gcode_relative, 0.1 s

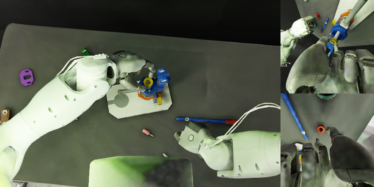R 302 -173 51, 16 -20 -97, -77 -64 1, 44, tips -54 -63 201, -52 -117 200, -29 -73 101, -9 -77 96, 10 -85 87. L 474 -21 178, -21 -44 -87, 94 -34 -5, 27, tips -45 78 195, -45 115 195, -23 80 98, -2 81 92, 15 86 84. Camera 175 2 1053, 28 0 -96, 0 -100 0

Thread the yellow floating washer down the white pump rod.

T1 G91 G1 X0.0 Y0.0 Z0.0 A0.0 B0.0 C0.0 S45.9
T2 G91 G1 X-0.1 Y0.4 Z-1.8 A0.0 B0.0 C0.0 S0.0
